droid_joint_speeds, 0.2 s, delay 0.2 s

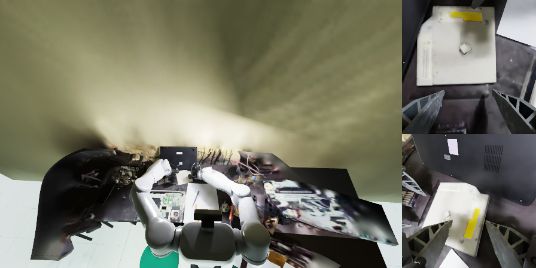R joints -30 -86 -3 -46 97 26 -4, 534 146 47, 34 57 -75, 52 -78 -35, 45. L joints 12 -50 30 -54 -46 14 -48, 495 279 34, 9 -24 -97, -95 -32 0, 65. Camera -126 6 1315, 67 4 -74, 5 -100 -2

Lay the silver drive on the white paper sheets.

[0.00, 0.00, 0.00, 0.00, 0.00, 0.00, 0.00, 0.43, 0.00, 0.00, 0.00, 0.00, 0.00, 0.00, 0.00, 0.15]
